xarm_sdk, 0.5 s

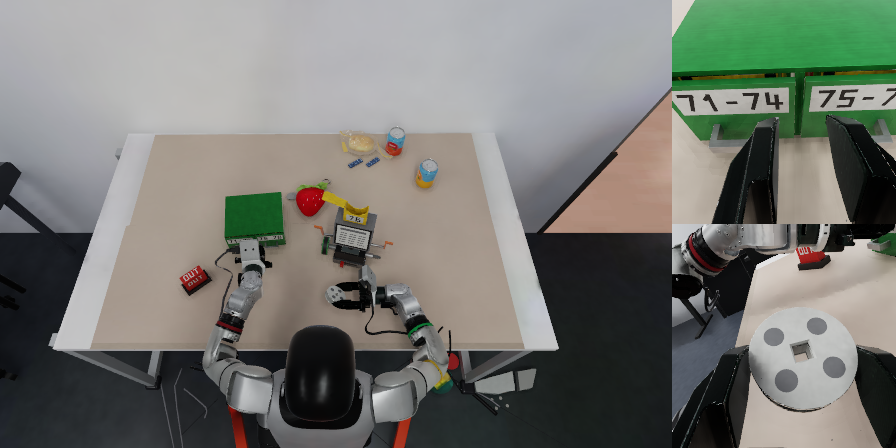R 274 -19 82, -3 100 -9, 92 -1 -39, 55. L 417 225 66, 91 16 -39, 17 -99 -1, 26. Camera -108 -15 1107, 51 1 -86, 5 -100 2
right.set_servo_cartesian([274.4, -18.9, 82.3, -102.6, -66.6, 13.1])
right.set_gripper_position(557)
left.set_servo_cartesian([417.3, 225.0, 65.6, -178.8, -67.3, 8.4])
left.set_gripper_position(268)

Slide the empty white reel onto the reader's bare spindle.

right.set_servo_cartesian([303.6, -88.8, 93.5, -85.5, -50.0, -13.3])
right.set_gripper_position(519)
left.set_servo_cartesian([417.3, 224.8, 65.7, -178.8, -67.3, 8.3])
left.set_gripper_position(264)
